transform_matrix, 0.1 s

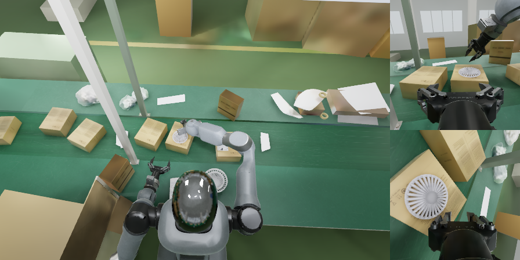R 712 117 150, 59 32 -74, 65 35 67, 40. L 424 226 173, 96 -13 -26, -14 -99 -3, 102. Camera -164 2 1410, 55 1 -83, 4 -100 1
right matrix: -0.475 0.655 0.588 0.712 0.880 0.352 0.320 0.117 0.002 0.669 -0.743 0.150; gripper: 0.040
left matrix: 0.256 -0.145 0.956 0.424 -0.062 -0.989 -0.133 0.226 0.965 -0.025 -0.262 0.173; gripper: 0.102

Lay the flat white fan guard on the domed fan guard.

right matrix: -0.474 0.655 0.589 0.714 0.881 0.350 0.319 0.116 0.003 0.670 -0.743 0.144
